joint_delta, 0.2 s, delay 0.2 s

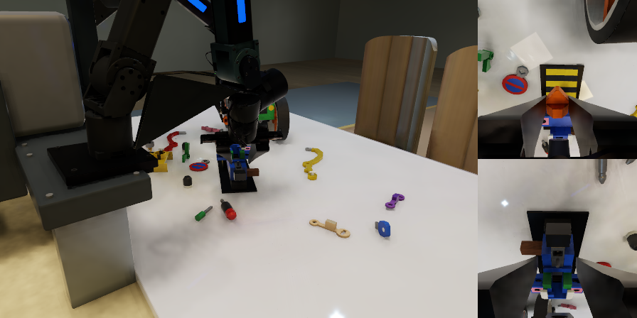R joints 4 115 35 10 -23 -53, 298 -163 87, 26 43 -86, -86 51 -1, 38. L joints -20 141 108 -55 15 99, 415 49 119, -12 -23 -97, 87 -49 1, 25. Camera -146 -737 383, 56 74 -37, 79 -61 0

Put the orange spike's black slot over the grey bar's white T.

R480513486520493476501 L500500500500500500488
